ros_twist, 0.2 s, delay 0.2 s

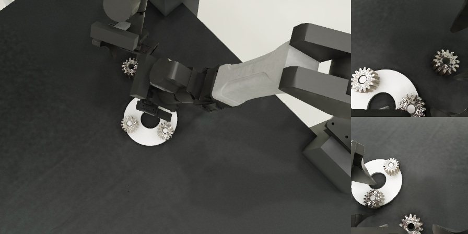R 239 -204 77, 61 32 -72, 46 -89 0, 74. L 251 -92 28, 37 -56 -74, -83 -55 0, 68. Camera 362 95 846, -13 -14 -98, -73 68 0

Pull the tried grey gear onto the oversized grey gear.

right_twist: {linear: {x: 0.002, y: -0.001, z: 0.002}, angular: {x: 0.00, y: -0.02, z: -0.05}}
right_gripper: {position: 0.074}
left_twist: {linear: {x: 0.036, y: 0.057, z: 0.042}, angular: {x: 0.39, y: 0.32, z: 0.17}}
left_gripper: {position: 0.068}
